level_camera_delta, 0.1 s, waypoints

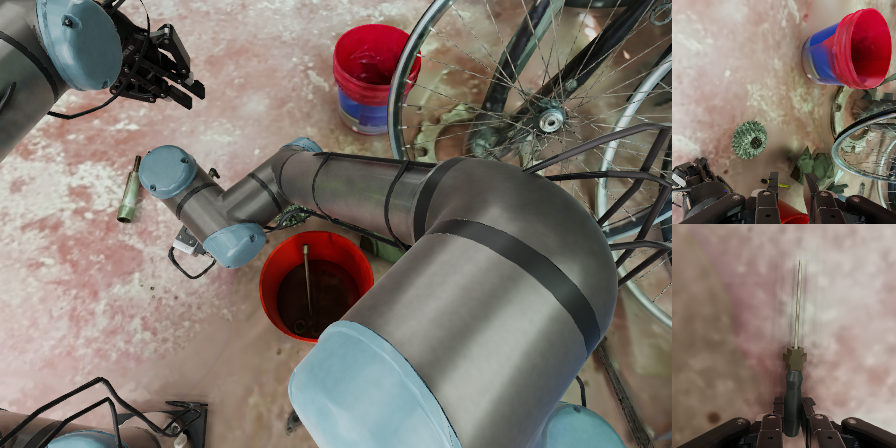R -203 750 332, 7 99 15, -90 0 43, 17. L -211 439 418, 57 82 6, 81 -57 16, 25. Camera 765, 2 91 42, 100 -2 0

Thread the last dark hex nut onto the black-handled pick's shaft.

R501499499499500500487 L500500500500499500501
